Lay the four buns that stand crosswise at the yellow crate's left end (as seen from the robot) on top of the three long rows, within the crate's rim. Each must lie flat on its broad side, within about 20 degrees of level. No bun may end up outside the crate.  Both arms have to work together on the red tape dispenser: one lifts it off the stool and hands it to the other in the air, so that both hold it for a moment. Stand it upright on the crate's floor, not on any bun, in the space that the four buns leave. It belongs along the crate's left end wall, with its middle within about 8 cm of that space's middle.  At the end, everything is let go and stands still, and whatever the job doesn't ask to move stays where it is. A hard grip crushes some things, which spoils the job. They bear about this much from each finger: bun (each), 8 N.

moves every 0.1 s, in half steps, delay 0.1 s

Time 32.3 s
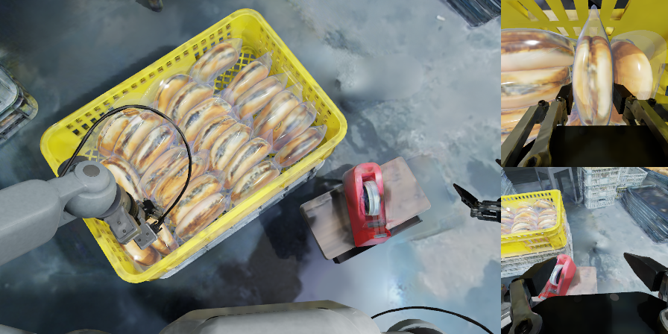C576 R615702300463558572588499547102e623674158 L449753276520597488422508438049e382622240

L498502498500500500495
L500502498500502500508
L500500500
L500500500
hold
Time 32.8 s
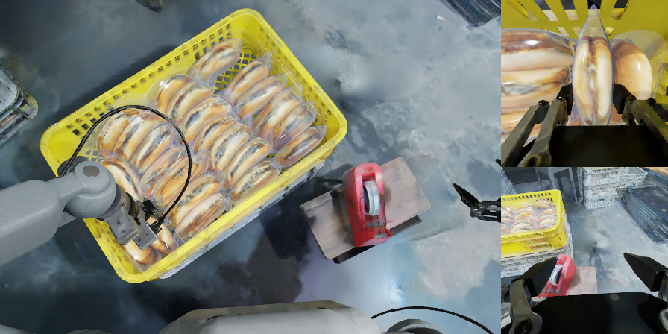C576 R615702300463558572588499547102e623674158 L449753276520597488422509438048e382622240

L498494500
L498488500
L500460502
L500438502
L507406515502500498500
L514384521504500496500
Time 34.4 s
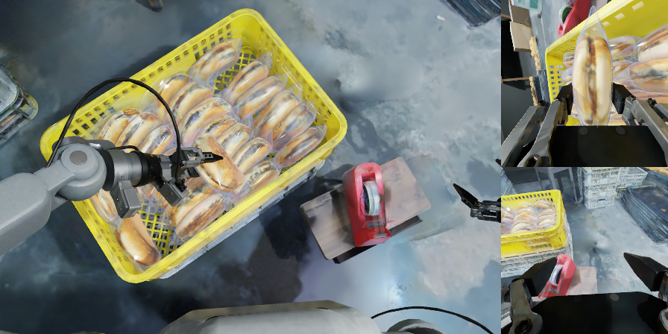C576 R615702300463558572588499547102e623674158 L490724310577560522448579467048e378632237

L555560533507502487500
L537570517
L515550507
L502530504
L496516504
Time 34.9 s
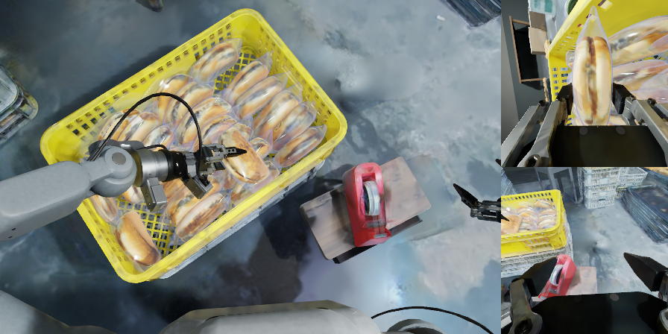C576 R615702300463558572588499547102e623674158 L501736316583551524456585472048e384637255

L496514502
L494514499500500504516
L490514499500500504516
L490510499500498502520
L492508499500498500512
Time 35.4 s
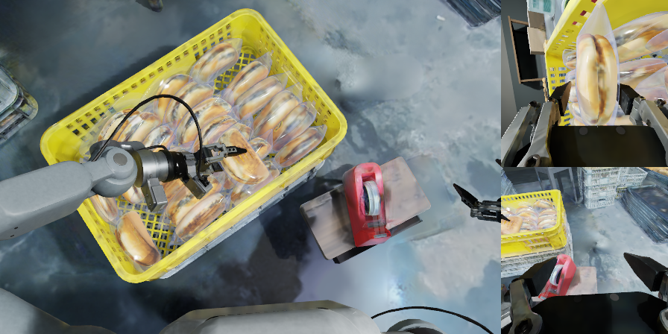C576 R615702300463558572588499547102e623674158 L501738316582552524455585472064e385638256

L494506499500498500507
L496504500
L496504502
L498504502
L498504502
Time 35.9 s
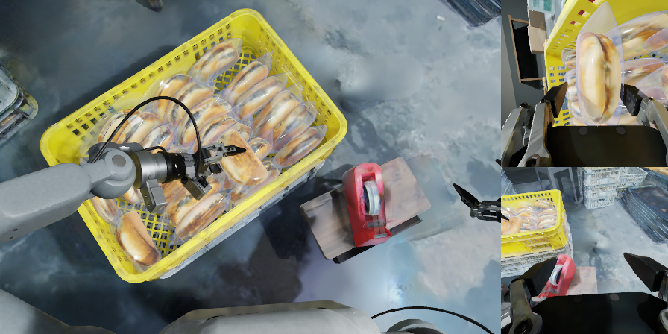C576 R615702300463558572588499547102e623674158 L500738316582551524455585472073e384638255

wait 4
L494500497500500502500
L488500497500500504500
L477498492497500508500
L467498487497502510500
L465482487492502525500
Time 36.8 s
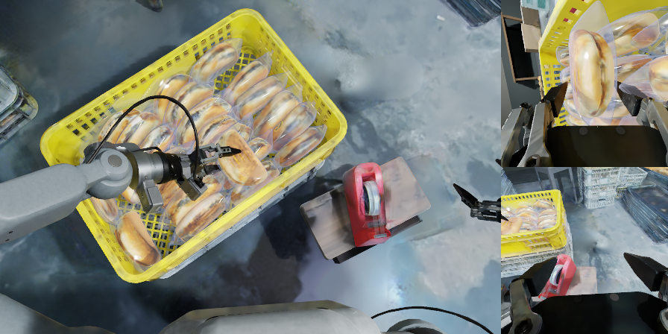C576 R615702300463558572588499547102e623674158 L497739316580555524452583471073e384637254

L463472487486500541500
L477430490490504543500
L479412490490504545500
L450418496490498541500
L418436497491490537500
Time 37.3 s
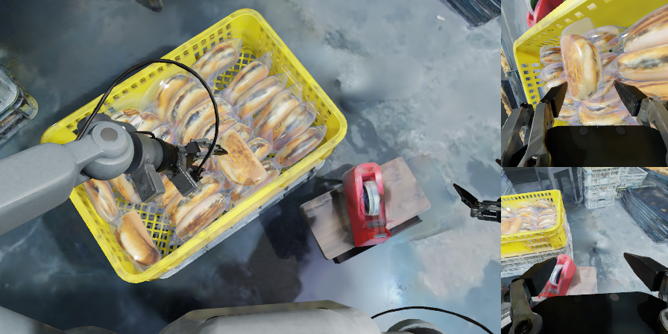C576 R615702300463558572588499547102e623674158 L486728312554583515426555461073e387619249

L388472496489484529494
L378490497492482525494
L370508495490480527492
L374508497487482529495
L377516501483484533500
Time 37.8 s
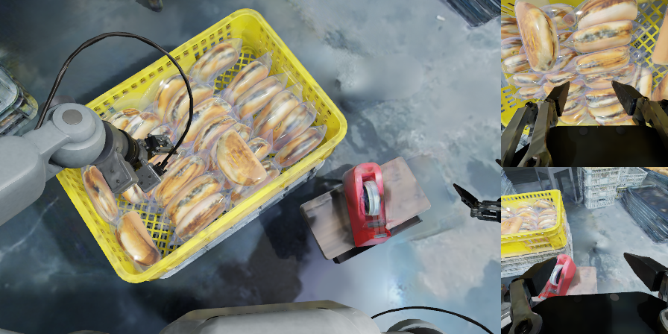C576 R615702300463558572588499547102e623674158 L456724310527596511421528445065e388610240

L381522504481486534500
L403522504483490531500
L421522503486492527500
L449516504490496519500
L468512503493498511500
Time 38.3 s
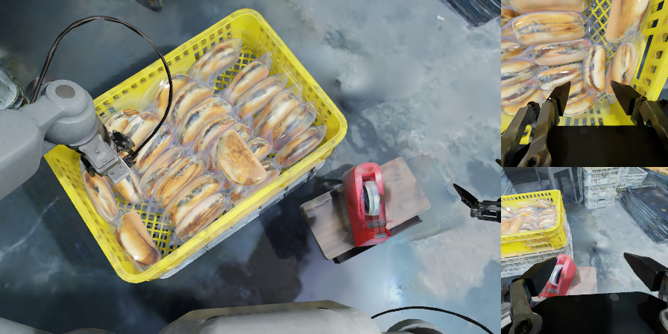C576 R615702300463558572588499547102e623674158 L431729310500600498423499436064e394605246

L486504503496498504500
L496502502
hold
hold
hold
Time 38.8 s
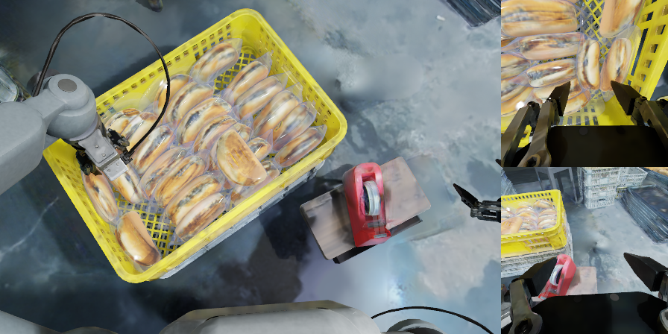C576 R615702300463558572588499547102e623674158 L428730310496600496424494435064e395605249

hold
L500512500
L500526500
L500556496500502500500
L498578496
L499582492
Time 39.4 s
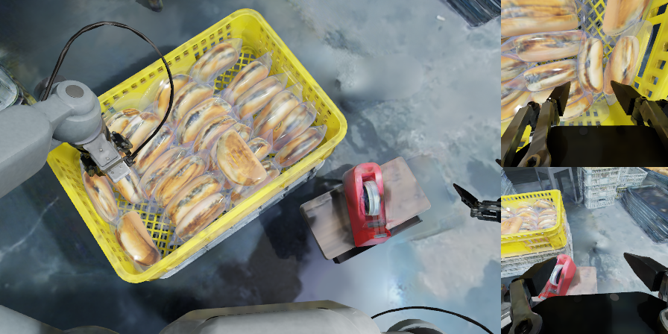C576 R615702300463558572588499547101e623674158 L429738311497600496423495436064e395608252

L497574494
L491554493
L487540491
L485530493502500502495
L485526491500498502495
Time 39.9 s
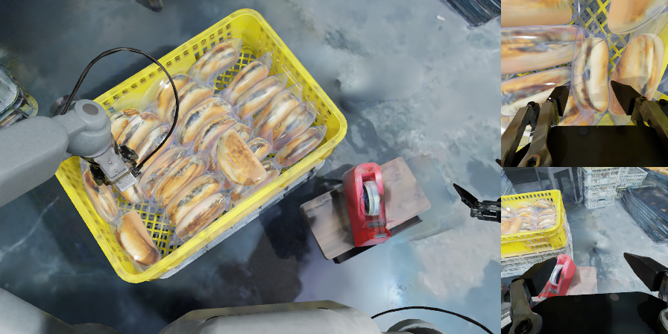C576 R615702300463558572588499547101e623674158 L427752309496600496423494436063e395614258

L491520491498498502495
L490518495500500502495
L492514495500500502495
L494508495
L496504498500498500495
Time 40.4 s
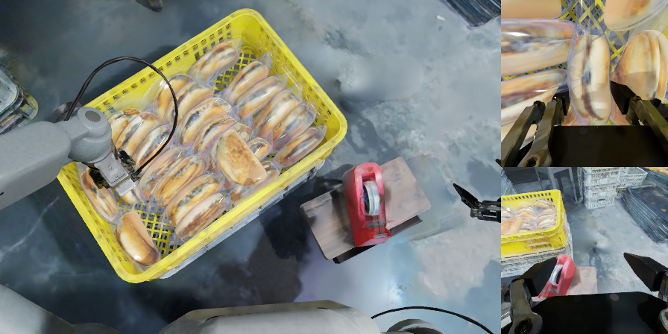C576 R615702300463558572588499547101e623674158 L425757307495600495423493437055e395616260

L498502500500498500495
L498502500500498500495
L498502500500500500495
L498500500500500500495
L498500500500500500495
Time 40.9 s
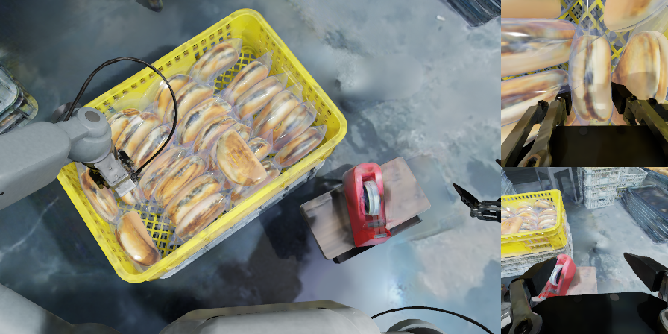C576 R615702300463558572588499547101e623674158 L425757307495600495423493436050e395616260

L498500500500500500508
hold
hold
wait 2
L498494502
L498488502
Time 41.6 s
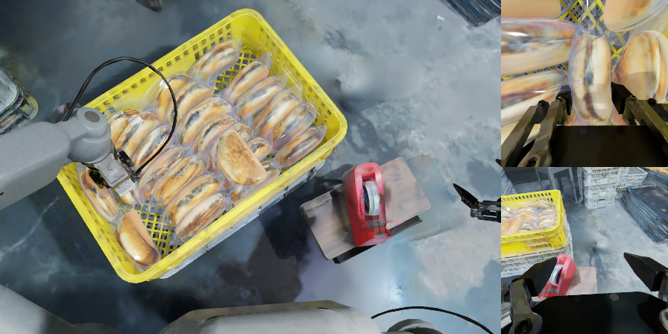C576 R615702300463558572588499547101e623674158 L425757307495600495423493436049e395616259

L500460504
L504436504
L509400511
L513376511
L538374523509502493500
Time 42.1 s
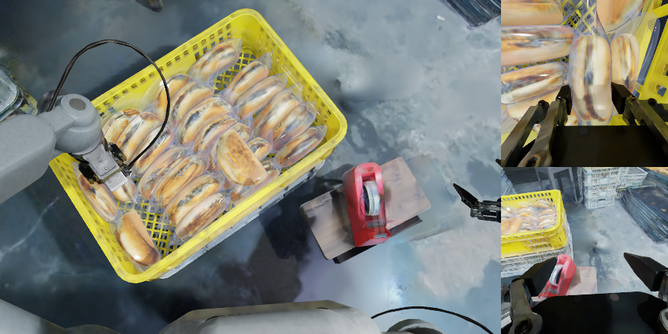C576 R615702300463558572588499547101e623674158 L424742307495600494424492436049e394610253

L564386530513504487500
L600428531516506477500
L621464537521508472500
L632488534521506468500
L634494532521506468500
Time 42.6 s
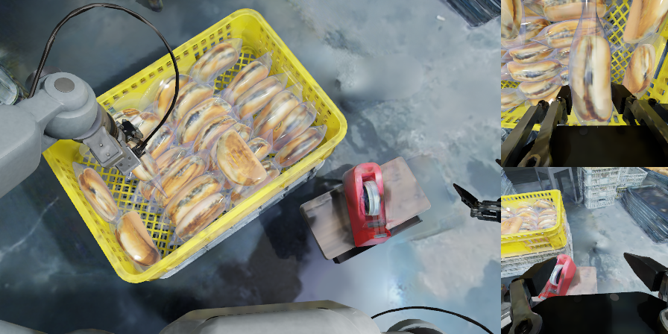C576 R615702300463558572588499547101e623674158 L445723316512599507422514439049e393605245

L634498530521508468500
L634498530521508468500
L632498530521506468500
L632498530521506468500
L634498528521508468500
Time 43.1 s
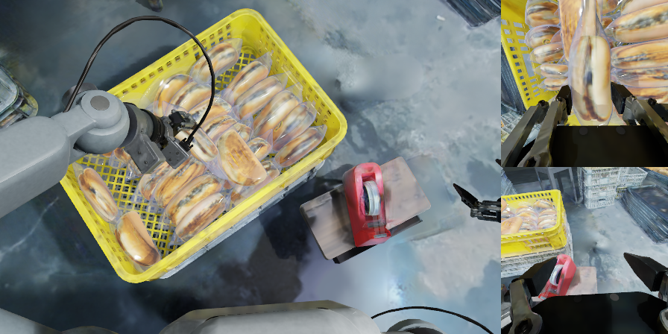C576 R615702300463558572588499547101e623674158 L478722326541588525429548449049e393611251

L634498528521508468500
L632498526519508468500
L632498528519508468500
L628502531519506470500
L628504531519506472500
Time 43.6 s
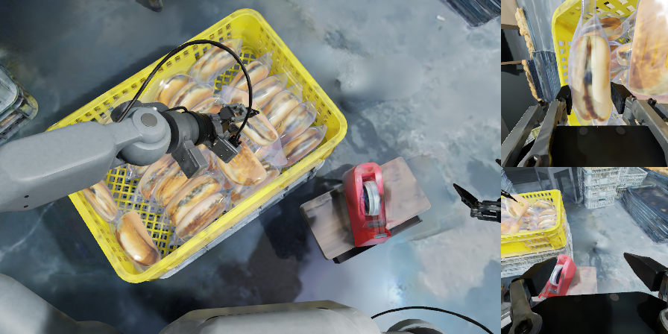C576 R615702300463558572588499547101e623674158 L511721335565566537444575465049e398620266

L604530527514504479500
L582554525509502487500
L552568521503500494500
L537566517
L517542514
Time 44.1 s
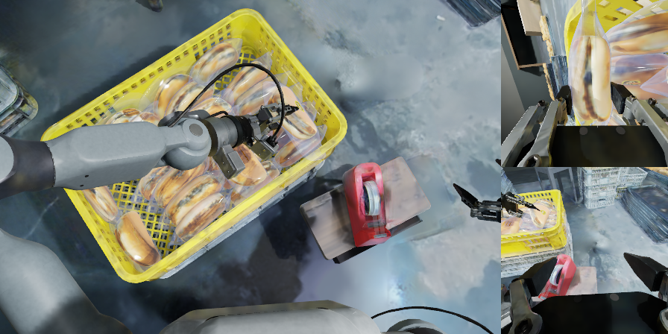C576 R615702300463558572588499547101e623674158 L532732341574553540453584474049e410633282

L508524505
L502510502
L502510498
L498508496500500500516
L497508494500500500516
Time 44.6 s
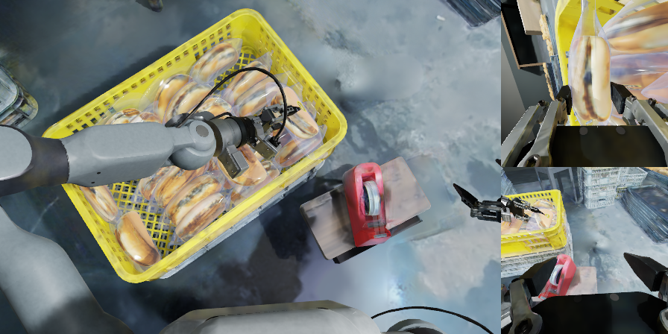C576 R615702300463558572588499547101e623674158 L533736342575553541454585474051e412638285

L497506494498500500521
L500498496500500500512
L502498496500500500507
L502496498
L502496500
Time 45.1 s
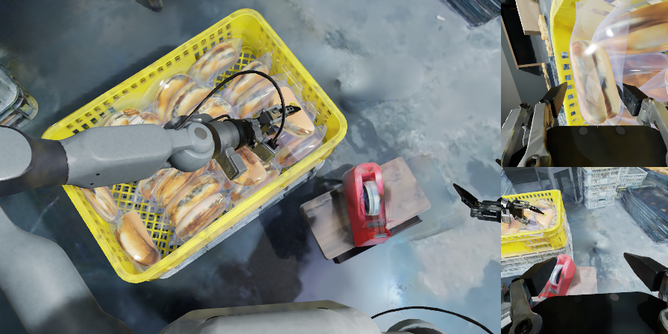C576 R615702300463558572588499547101e623674158 L532738341574553541454585474073e412638284

L502496498
L502498498
hold
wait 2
L496498498498500502500
L490500495498500504500
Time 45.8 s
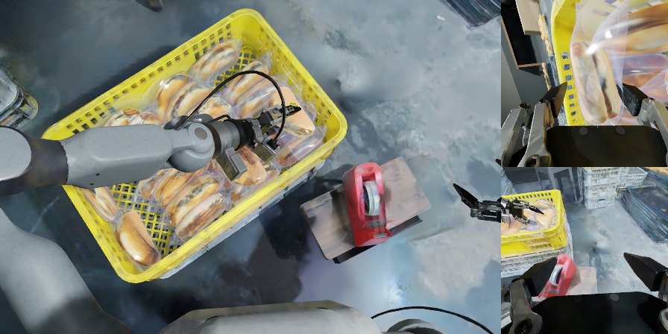C576 R615702300463558572588499547101e623674158 L532738341574553541454585474074e412637284

L479492486490500517500
L470490479483500529500
L477456482481504536500
L479440482476504542500
L469412487481502538500
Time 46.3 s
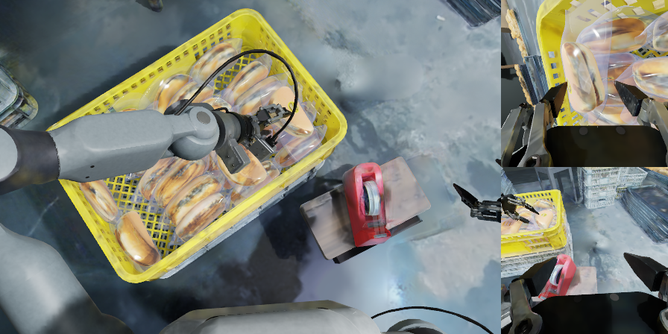C576 R615702300463558572588499547101e623674158 L525736337561572533439570463074e414626282

L453406486485502535500
L418442473490502525500
L397478465495500514500
L374506451491498511496
L380504445491500511500
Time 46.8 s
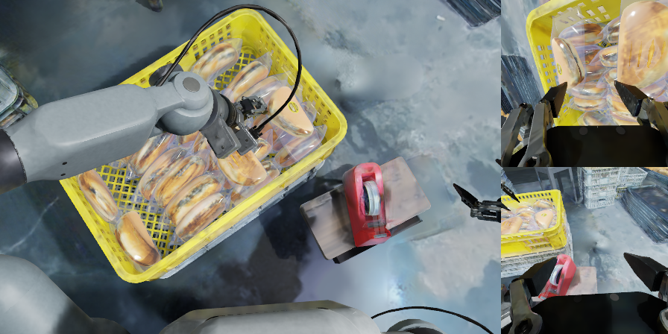C576 R615702300463558572588499547101e623674158 L505721330539589522423545455073e412608270

L382502447493500511495
L380504447493500511500
L380504447493500511500
L380502449493498511500
L380502447493498511495
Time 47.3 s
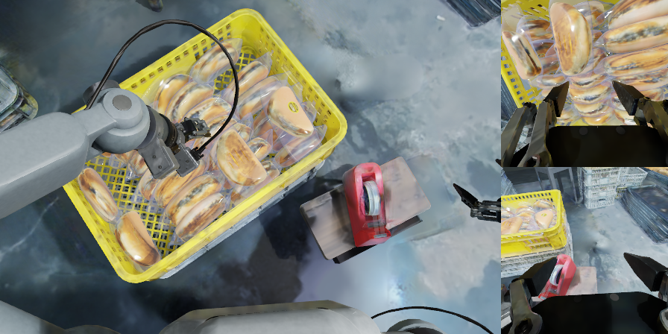C576 R615702300463558572588499547101e623674158 L474721318530594517419534452068e395608251

L382502449493500511495
L382504451491500513495
L380504453491498515500
L379512461484498525500
L380522467479500534500
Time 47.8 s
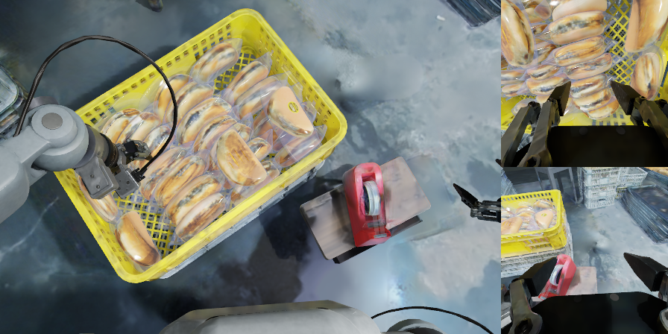C576 R615702300463558572588499547101e623674158 L443722306516598509416518449063e385612234

L391526482476500540500
L405530488474500542500
L428528494477500536500
L446524497481500530500
L466516499488500519500
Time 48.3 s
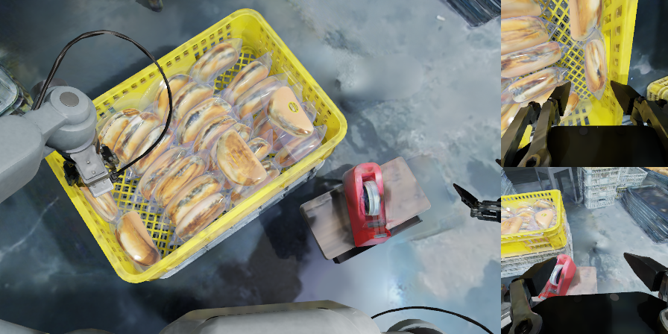C576 R615702300463558572588499547101e623674158 L420728301483598489416480449063e394604245

L480510500493500511500
L488504501497498506500e523488518
L496502500e517488510
L496500500
hold
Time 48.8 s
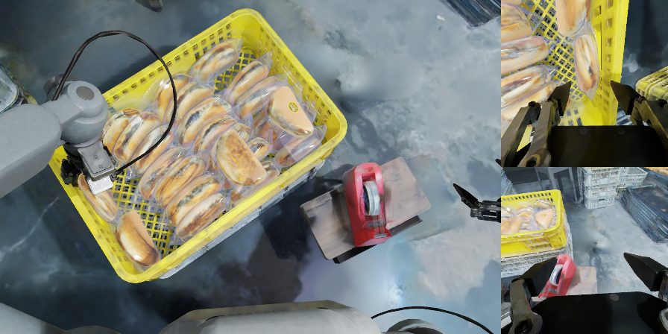C576 R615702300463558572588499547101e623674158 L416730301476596485418472450063e400602252

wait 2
L496510500
L494520499
L490542495498500502500
L486560495
L487568493
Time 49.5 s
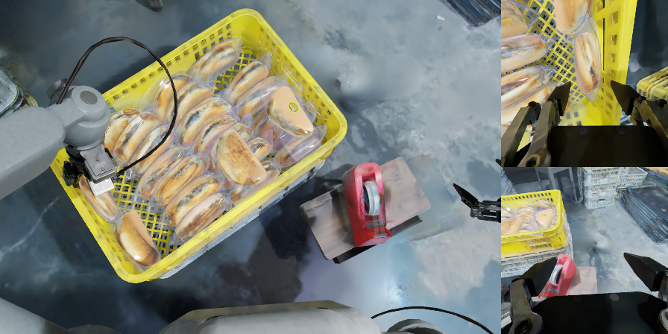C576 R615702300463558572588499547101e623674158 L415736301476596485418471450063e400605255

L491564493498500500500
L494558495
L496552498
L502542502500500498495
L508534505502500496495
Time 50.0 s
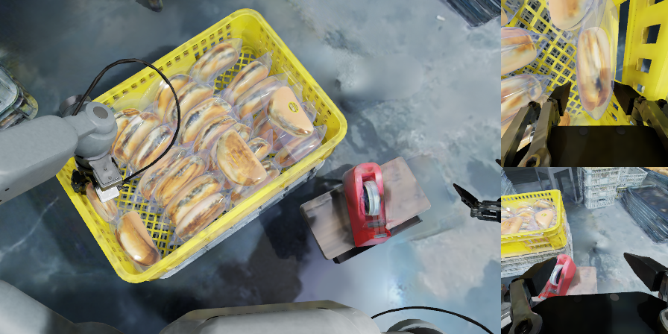C576 R615702300463558572588499547101e623674158 L414750300476596484418471450062e399612261

L511518509505500494495
L511508507505500492495
L509504507503500494495
L506502503500502496500
L504500500500502496495
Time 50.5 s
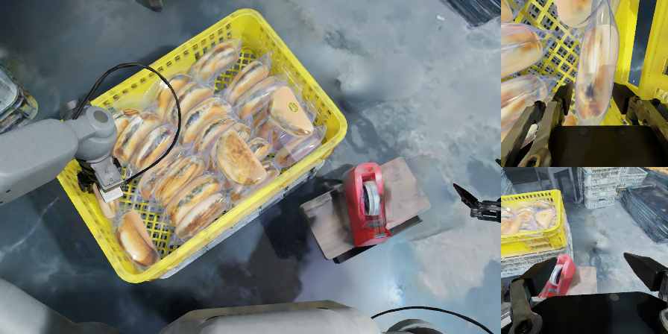C576 R615702300463558572588499547101e623674158 L416754302480597487417476449054e398614262

L502500500500500498495
L502500500500500500495
L502500498500500500495
L500500498500500500495
L500500500500500500495
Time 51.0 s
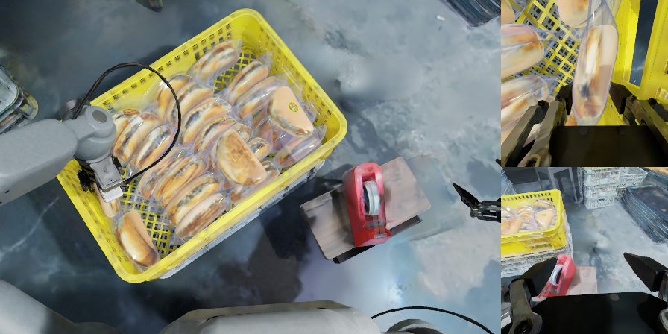C576 R615702300463558572588499547101e623674158 L416754302481597487417477450050e398614262

L500500500500500500508
hold
hold
hold
L500494500
L502488502
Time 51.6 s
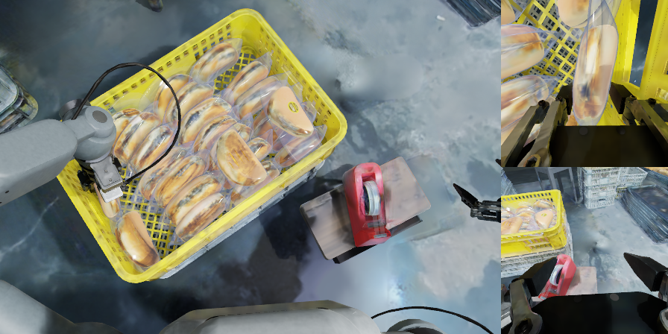C576 R615702300463558572588499547101e623674158 L416754302481597487417477449049e398614261

L505460508
L507436513
L514404527507500495508
L521384532509500489500
L500500500500500500500
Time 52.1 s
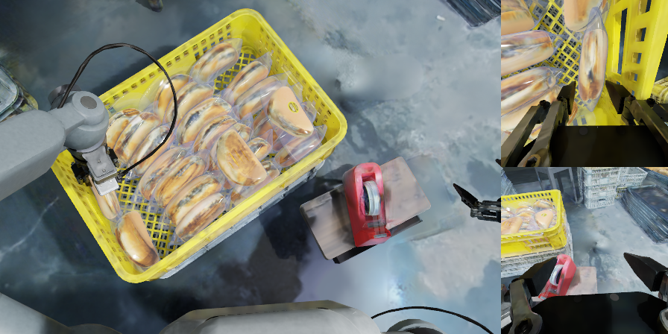C576 R615702300463558572588499547101e623674158 L418739304484598488417480449047e397608256

L500500500500500500508
L503492484
L502472518
L498498500500500500508
hold
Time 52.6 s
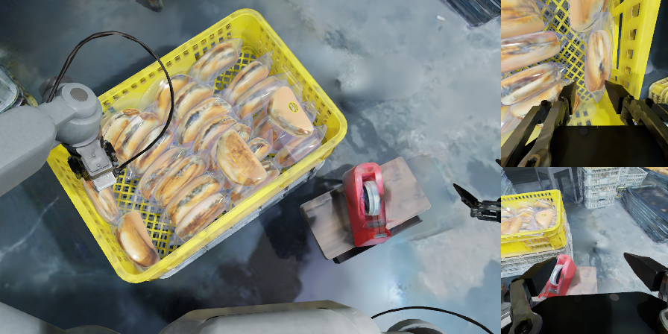C576 R615702300463558572588499547101e623674158 L419736305485598489416481448045e397606252

hold
L498500500500500500508
hold
hold
L500500500500500500508
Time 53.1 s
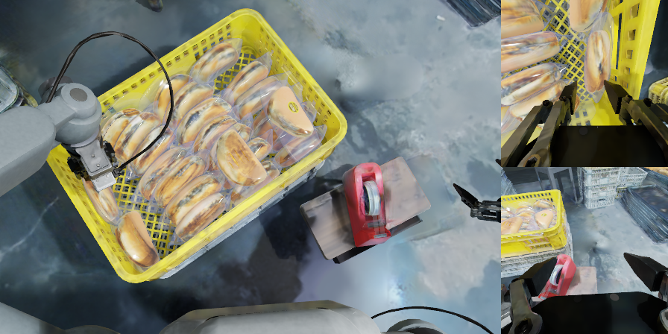C576 R615702300463558572588499547101e623674158 L419736305485598489417481448043e397606252

hold
L496502496498502504514
L491506491497506506508
L479516482495510512513
L474524472493512515508
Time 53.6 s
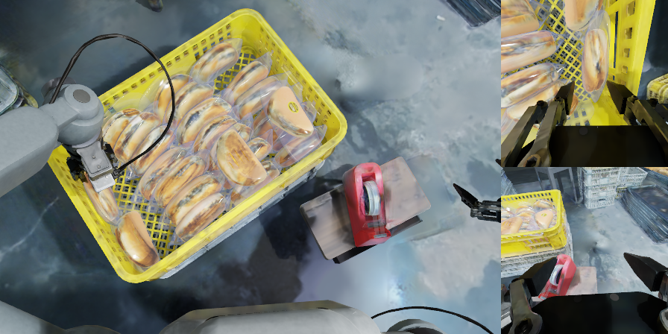C576 R615702300463558572588499547101e623674158 L417736305481598488416478451052e397606254

L482540476493508511508
L489554485495504506500
L495556492
L498550496
L502542502502502498500
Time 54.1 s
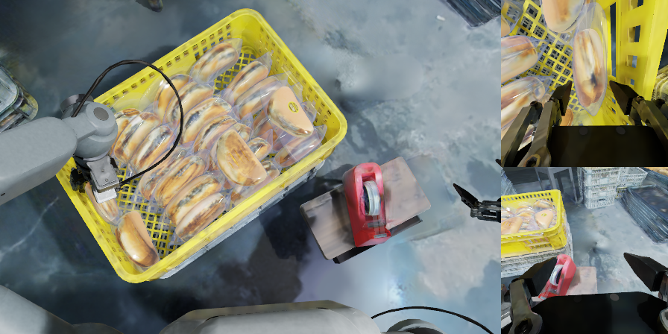C576 R615702300463558572588499547101e623674158 L414747300475596486415471457060e399610259

L503538506505506494500
L507524507505508490494
L510514503503510488494
L508506501503508492494
L506502501502506496500
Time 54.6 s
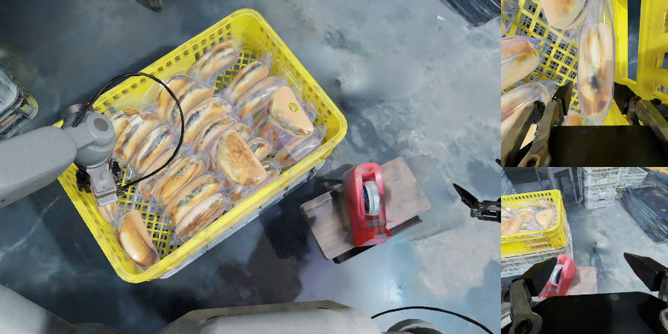C576 R615702300463558572588499547101e623674158 L415754302479597490411477461056e397614260

L504500500
hold
hold
hold
L502502498506498503500
L502504496510498505500
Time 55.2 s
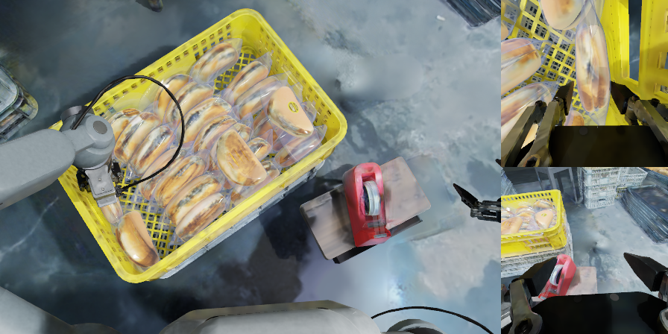C576 R615702300463558572588499547101e623674158 L415754302480598492410479463053e396614258

L505504490515498507500
L505504488521498510500
L505504486515498507500
L505504486508498505500
L500500496504500502495
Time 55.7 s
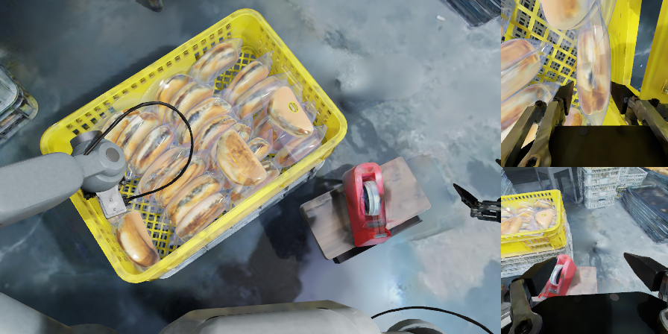C576 R615702300463558572588499547101e623674158 L416755301474596505412479458053e394614256

L500500498500500500495
L500500500500500500495
L500500502500500500495
L500500502500500500495
L500500502500500500495
